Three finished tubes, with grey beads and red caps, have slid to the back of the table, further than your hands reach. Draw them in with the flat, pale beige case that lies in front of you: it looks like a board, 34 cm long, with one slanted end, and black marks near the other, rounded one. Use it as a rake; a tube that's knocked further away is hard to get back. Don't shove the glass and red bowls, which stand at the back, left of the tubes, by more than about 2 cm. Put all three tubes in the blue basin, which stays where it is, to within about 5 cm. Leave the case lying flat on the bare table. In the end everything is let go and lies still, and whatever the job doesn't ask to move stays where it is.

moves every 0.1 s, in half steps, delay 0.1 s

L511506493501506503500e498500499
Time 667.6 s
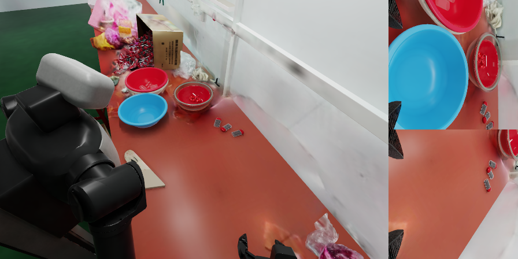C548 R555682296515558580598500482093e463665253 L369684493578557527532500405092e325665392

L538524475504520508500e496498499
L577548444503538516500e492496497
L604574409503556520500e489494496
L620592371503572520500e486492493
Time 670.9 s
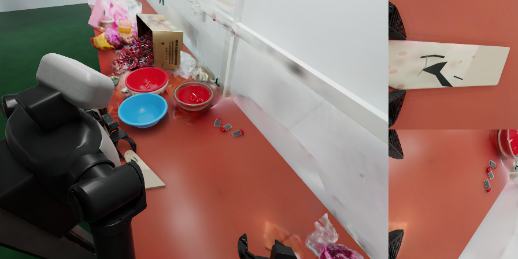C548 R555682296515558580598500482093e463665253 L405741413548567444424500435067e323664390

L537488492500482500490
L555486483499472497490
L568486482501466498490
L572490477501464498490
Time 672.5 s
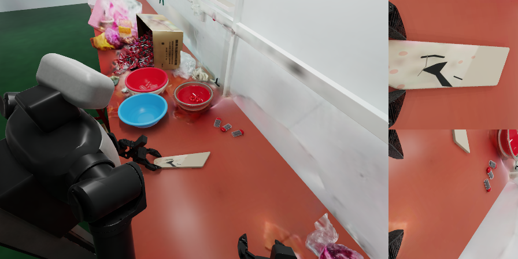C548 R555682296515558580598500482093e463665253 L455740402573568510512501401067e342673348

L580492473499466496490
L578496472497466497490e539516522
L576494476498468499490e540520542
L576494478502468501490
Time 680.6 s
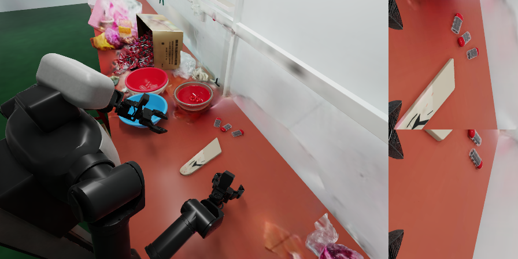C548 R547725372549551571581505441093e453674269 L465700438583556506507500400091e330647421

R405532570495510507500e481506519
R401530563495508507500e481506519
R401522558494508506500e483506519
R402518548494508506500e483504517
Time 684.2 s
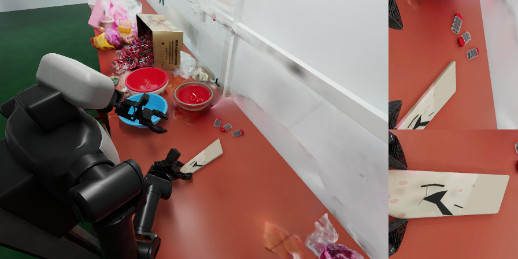C548 R492740394558568545562499421067e450677280 L465700438583556506507500400091e330647421

R538466520503540499490e503508565
R521478518503520499490
R502492511
hold
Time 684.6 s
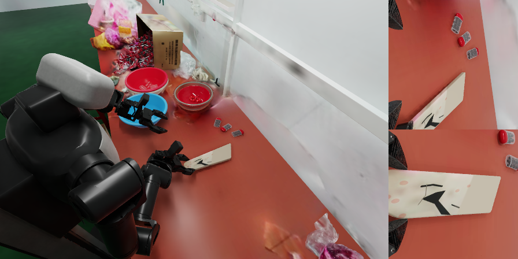C548 R497735396567567533544501410067e448679290 L465700438583556506507500400091e330647421

hold
R516504508499498497490e507500509
R558512527498494495490e527502526
R615518547497490490490e553500548
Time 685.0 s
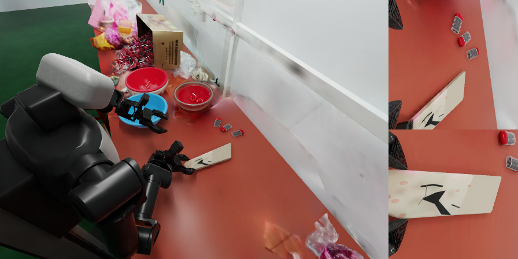C548 R499737398566567534546500411067e450679292 L465700438583556506507500400091e330647421

R664514558499490491490e576496567
R686510555498492495490e588488576
R690500550498494499490e589478578
R668490540501496503490e581472571
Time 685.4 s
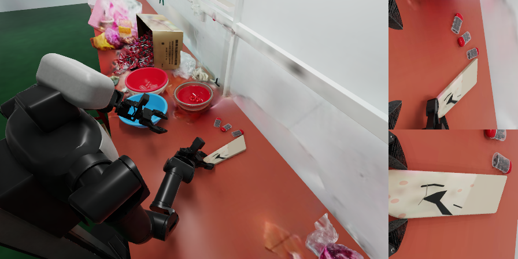C548 R529741410565566539553497415067e463677303 L465700438583556506507500400091e330647421

R631486525502498505490e564472554
R580488513e541480534
R534492506e518490515
R508498501
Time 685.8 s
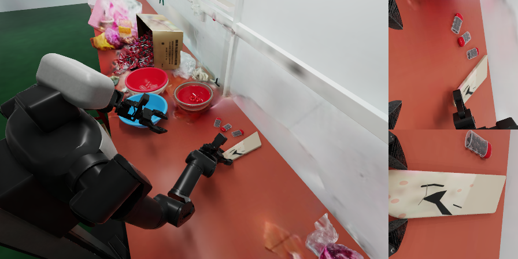C548 R550739414562567541555499416067e475673313 L465700438583556506507500400091e330647421

hold
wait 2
R504504501501498503490
R506510502501494503490
R516508503500486500490
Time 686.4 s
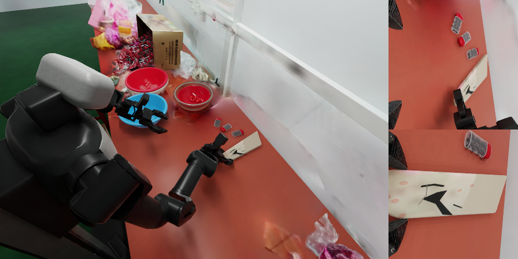C548 R551740415561567542556501417067e476673313 L465700438583556506507500400091e330647421

R519504507499478497490e555482477
R525498509499472497490e566476475
R528498510499468497490
R526498511498468499490
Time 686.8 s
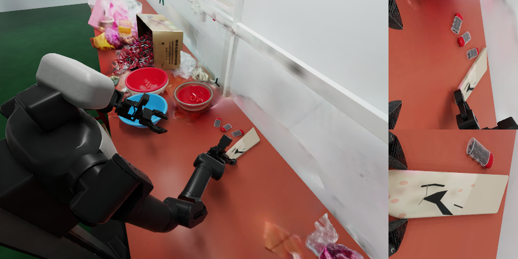C548 R555741417553567552569501428067e485669310 L465700438583556506507500400091e330647421

R524498511498468499490
R521496514499468497490
R520498516499470497490
R512498521501470498490
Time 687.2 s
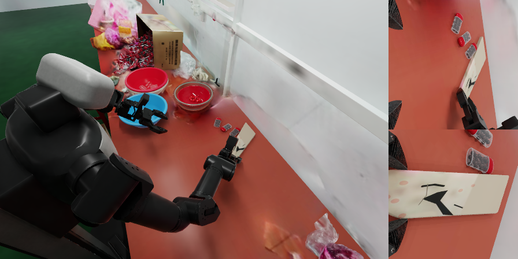C548 R558741419539567563584501446067e494664309 L465700438583556506507500400091e330647421

R506496525501468498490
R496498524498474499490
R491498525498482499490
R484498526500484500490
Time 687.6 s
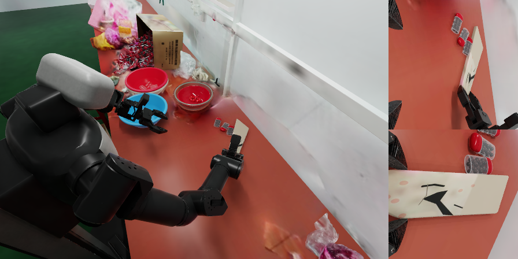C548 R558741424527567569593501464067e499659313 L465700438583556506507500400091e330647421

R479500529500484500490
R487498519501490498490
R484498516501492498490
R479498518500490500490
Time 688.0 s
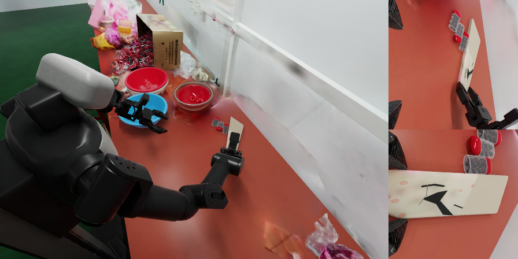C548 R556741428521567571596500472067e499658317 L465700438583556506507500400091e330647421

R473498522500488500490
R474498525500488500490
R475498523500488500490
R477498522500490500490
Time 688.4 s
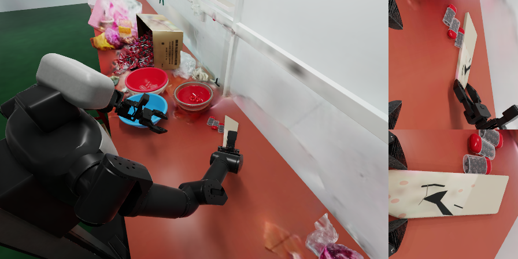C548 R551741431515567573598500480067e499657320 L465700438583556506507500400091e330647421

R474498519500488500490
R471498517500484500490
R471498515500484500490
R471498515501484498490
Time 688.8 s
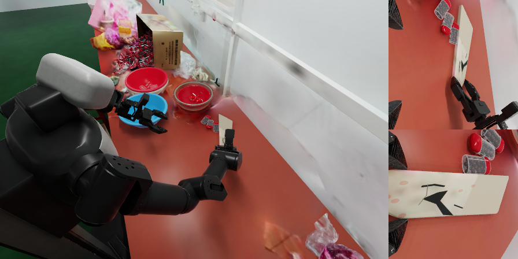C548 R546741434508567573599501489067e499656322 L465700438583556506507500400091e330647421

R479498512501490498490
R478500507500490500490
R473500503500486500490
R467498503500482500490
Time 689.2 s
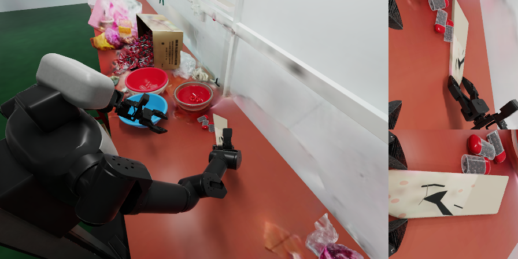C548 R541741436502567574600500498067e499655324 L465700438583556506507500400091e330647421

R470498502500484500490
R482498502500490500490
R481498500500490500490
R475498498501488498490
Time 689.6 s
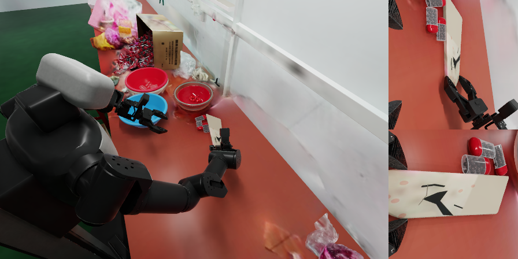C548 R536741436494567574600501507067e499655323 L465700438583556506507500400091e330647421

R469500498501484498490
R466502494500484500490
R474502495500488500490
R477500494500488500490
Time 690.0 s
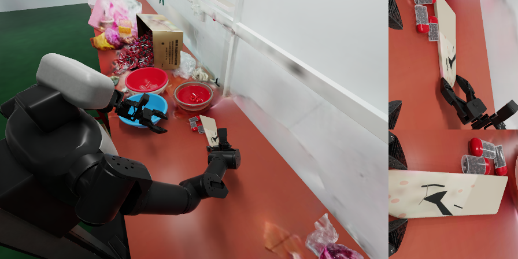C548 R531740435488567573599500517067e500655322 L465700438583556506507500400091e330647421

R471502492500486500490
R469502491500484500490
R468502489500484500490
R477502492500490500490
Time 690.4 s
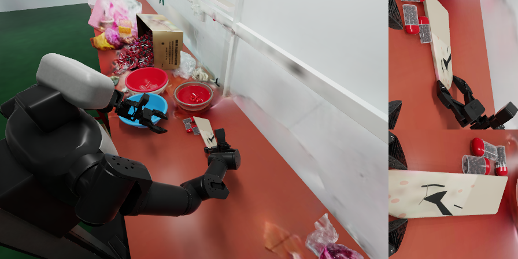C548 R526740433480567572596500526067e500655321 L465700438583556506507500400091e330647421

R480502491500488500490
R472502488500484500490e509492499
R472502488500482500490
R479500488499484497490
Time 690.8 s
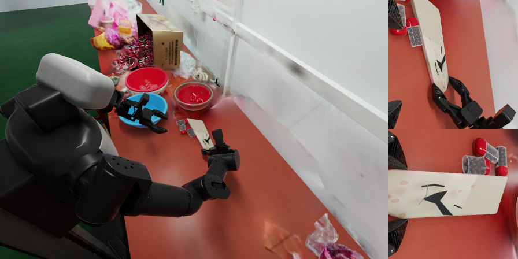C548 R520741431473567570593501536067e501655320 L465700438583556506507500400091e330647421

R478500490498486499490
R478500490500486500490
R482500491500486500490
R484500492500488500490
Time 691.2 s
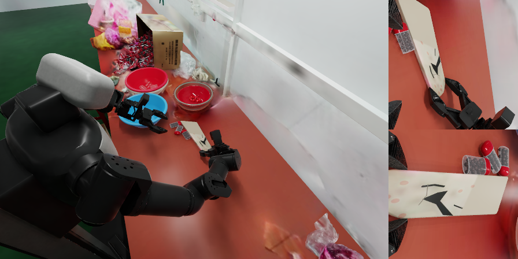C548 R516741429466567566589500545067e502654320 L465700438583556506507500400091e330647421

R485500495500490500490
R487500495500492500490
R487500495500492500490
R487500495500492500490
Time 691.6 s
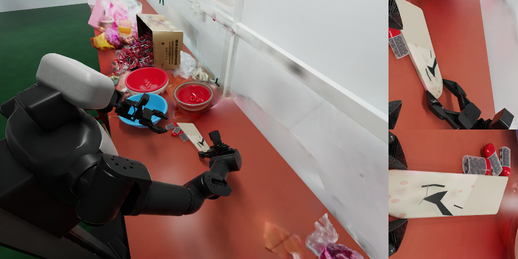C548 R514741427462567564586501551067e502654321 L465700438583556506507500400091e330647421

R489500496500492500490
R489500496500492500490
R488500498500494500490
R490500499500494500490
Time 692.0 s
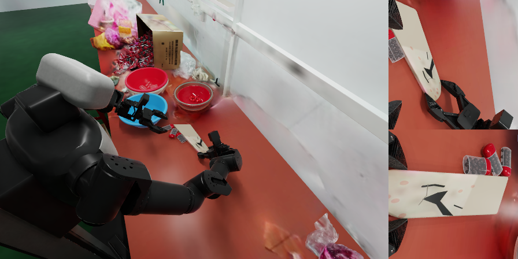C548 R512741426459567562583501555067e502654321 L465700438583556506507500400091e330647421

R489500496500492500490
R491500497500492500490
R491500497500494500490
R490500499500494500490
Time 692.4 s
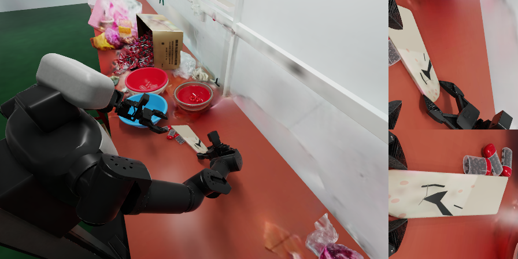C548 R511741425456567560581501559067e501654322 L465700438583556506507500400091e330647421

R490500499
R496498501501510498490
R499496502501524498490
R495494496502530501490
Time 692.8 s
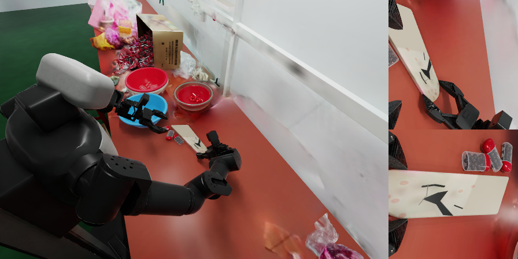C548 R510741425459568562583500555067e502654319 L465700438583556506507500400091e330647421

R492492499501534503490
R491490501501532503490
R493490502502528501490
R496494501502516501490
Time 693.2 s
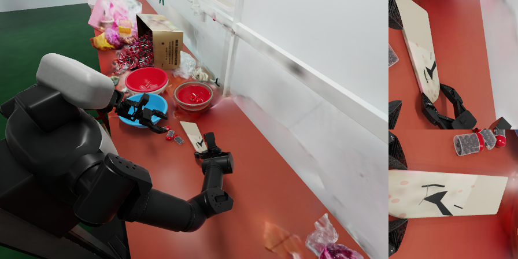C548 R510740425473567569593500536067e503657307 L465700438583556506507500400091e330647421

R494496500
hold
hold
hold
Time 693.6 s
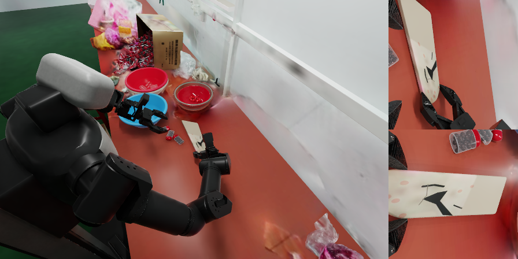C548 R510739425478567571595500530067e503658304 L465700438583556506507500400091e330647421

hold
R502504501500500500519
R502512501500500500519
R500508500500500500517
R498500499498498499508
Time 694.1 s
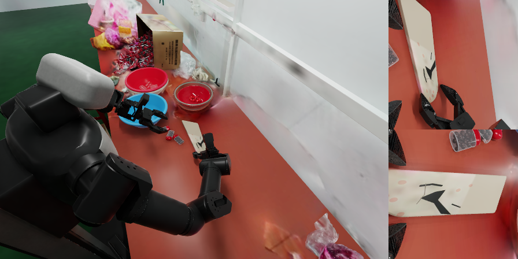C548 R510740425478567571596500529081e503658304 L465700438583556506507500400091e330647421

R499476496500500500500
R505456493
R524442474506512500500
R539438456510522501500
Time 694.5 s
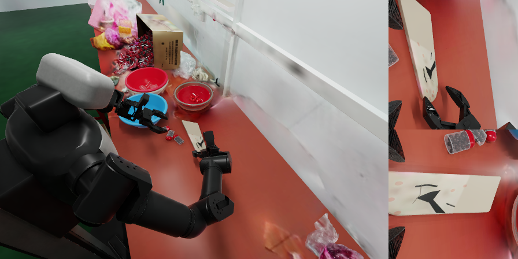C548 R511733425479566573596500528086e504657300 L465700438583556506507500400091e330647421

R547448438511526504505
R545452439514526503505
R538464448510522501505
R526474456508516503500
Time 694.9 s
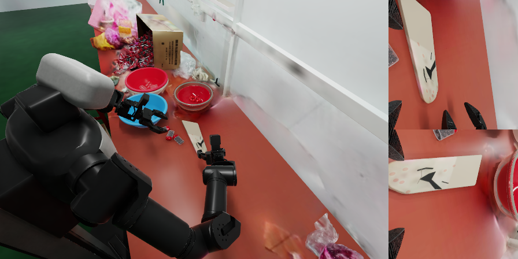C548 R521722414492558581600500510090e506654284 L465700438583556506507500400091e330647421

R512486479504508501500
R503500491
R496502499
R499504497
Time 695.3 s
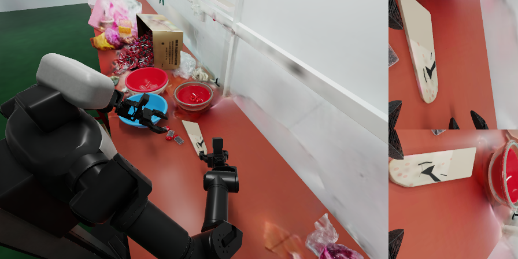C548 R524718411496556583600500504091e506653278 L465700438583556506507500400091e330647421

R499506497
R499504497
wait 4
L504504499e504502501
L515514495499506502500e516508503
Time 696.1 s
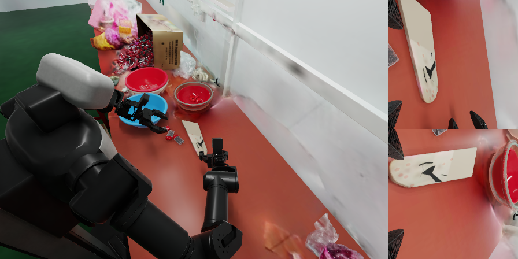C548 R523719411496556583600500504091e506653278 L466700437583556506507500400091e331648421

L526530488499514504500e532516507
L537546479498520506500e547520510
L547560468499526508500e565520514
L553570459500532513500e578518519
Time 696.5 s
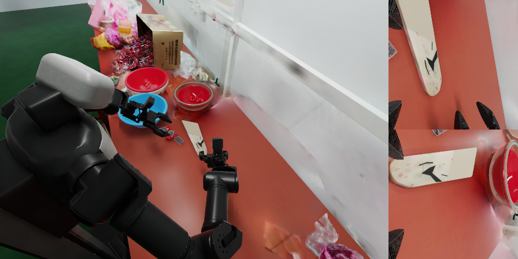C548 R523719410496556583600500504091e506653278 L471707434581558496496500400091e338650423

L551576452502538518500e592512522
L544582454507544522500e602504523
L533582461513548528500e610492524
L518580479518548534500e612480525
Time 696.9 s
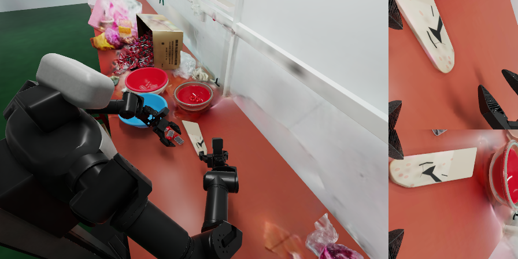C548 R523719410496556583600500504091e506653278 L480723424568569476467500406091e356652427

L506568502523546536500e613468523
L488556534528544540500e606458518
L479538560532538541500e599452514
L476518585535530540500e590448510
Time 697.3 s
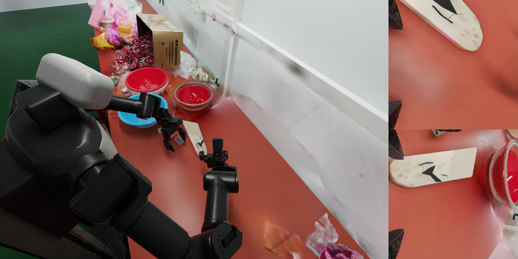C548 R523719410496556583600500504091e506653278 L479736426537588471437501422091e377646430

L473500594533524537500e576450506
L476486591530518530500e558454504
L483480577524512521500e542464502
L489484549516506514500e525478500
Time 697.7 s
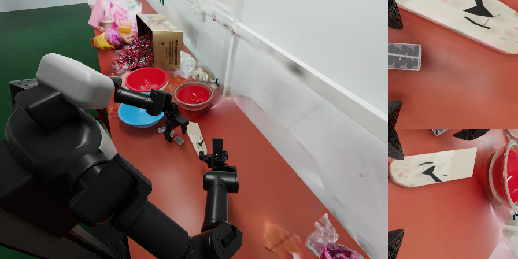C548 R523719410496556583600500504091e506653278 L474737441513598485426500433091e391638432

L496492522506502506500e511490500
L498498506
L498498506
L499498504
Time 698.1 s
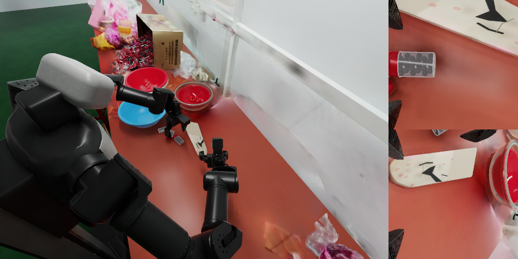C548 R523719410496556583600500504091e506653278 L473735446507599491424499435091e394635431

L499498504
L499500504
hold
L502504501500500500474
L505508498500502500474
L504516495500502500478
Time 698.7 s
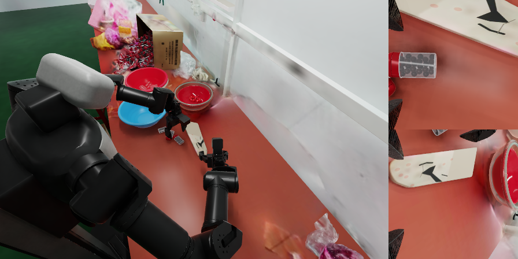C548 R523719410496556583600500504091e506653278 L473735447507599492424500435082e394636431

L502526494500500500490
L499528497
L499526497
L499520497
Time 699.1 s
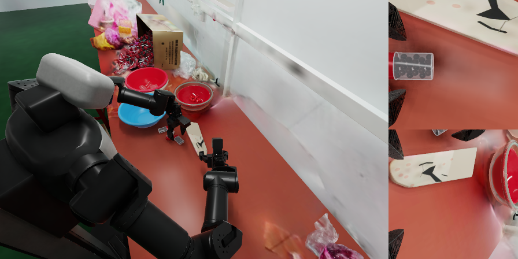C548 R523719410496556583600500504091e506653278 L473739447507599492424500435066e396637430

L499516497
L501510496500502500460
L501506496500500500460
L499504496500500500468
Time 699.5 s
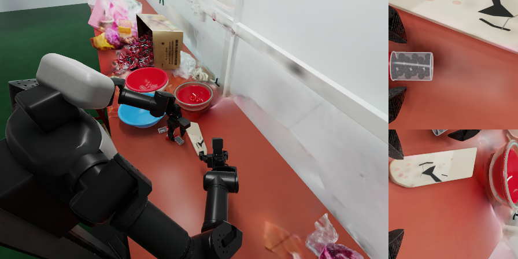C548 R523719410496556583600500504091e506653278 L473741447507599492424500435049e397638429

L499502497500500500486
L501502496500500500488
L501502498500500500488
L501502498500500500488
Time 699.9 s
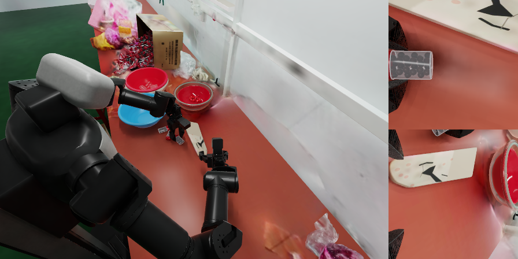C548 R523719410496556583600500504091e506653278 L473741447507599492424500435038e396638429

L498478499
L496452501498498499490
L484420516499492497490
L473404529499486496490
L456408540498482495490
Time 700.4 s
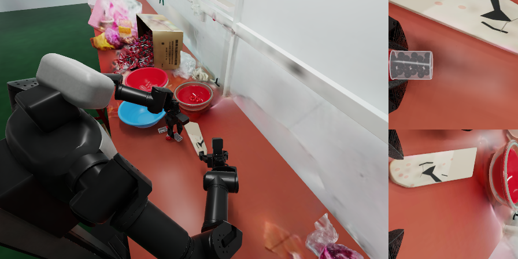C548 R523719410496556583600500504091e506653278 L470732448507599492427499432038e391634433

L444416544498480495490
L433426551498478495490
L433432551498480495490
L431434552498480495490
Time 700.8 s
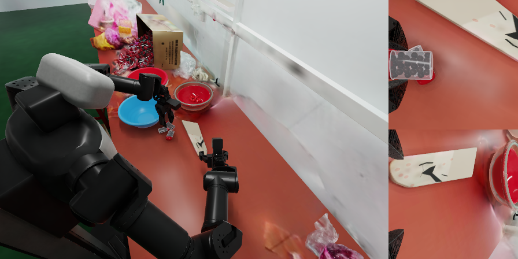C548 R523719410496556583600500504091e506653278 L458717456511599491437499422038e376627440

L431434552498478495490
L430434554498478495490
L430434554498478495490
L442444545497482497490
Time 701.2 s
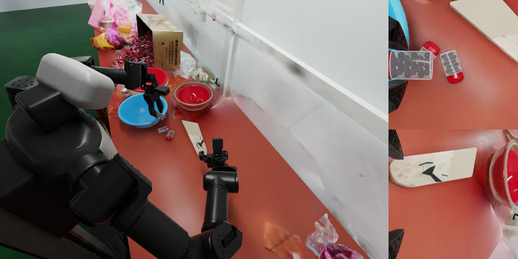C548 R523719410496556583600500504091e506653278 L443705466514599490450499413038e361621443

L455454537499486497490
L479472518499494497490
L495486507
L503494499
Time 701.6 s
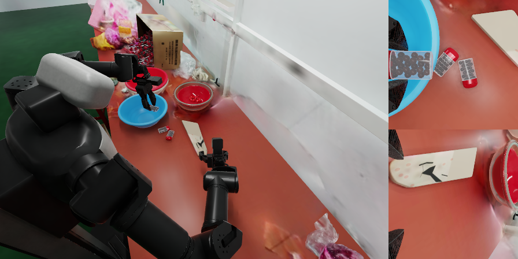C548 R523719410496556583600500504091e506653278 L435698472516598491457498410038e353618443

L503494499
L503494499
L503496499
L502496501
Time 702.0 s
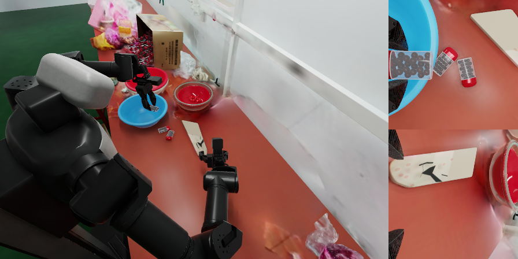C548 R523719410496556583600500504091e506653278 L435698472516598490457498410038e353618443

hold
hold
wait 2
L501506504500498500490e502502501
L502520520500494500490e511508500
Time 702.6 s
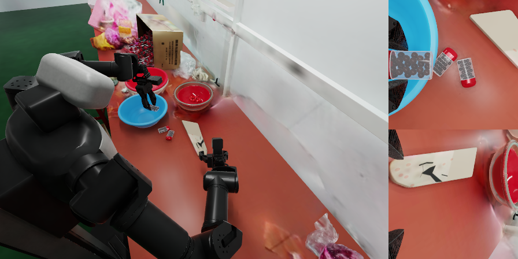C548 R523719410496556583600500504091e506653278 L435698472517598490457498410038e354618443

L501540539499488502490e523516500
L495562549499482504490e534524499
L490578558499478504490e541528498
L482590562499476504490e544534494
